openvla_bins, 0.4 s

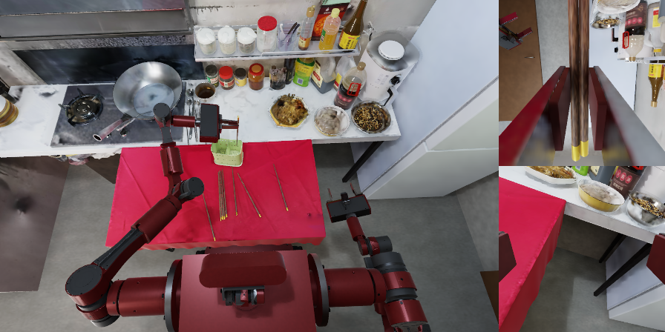R 405 103 1194, -4 -68 73, 94 -27 -21, 92. L -59 -173 1127, 98 4 21, -5 -92 38, 12. Camera 1273, -2 -40 -92

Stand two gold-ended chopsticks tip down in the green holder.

128 128 128 128 128 128 254 133 151 183 128 128 128 0
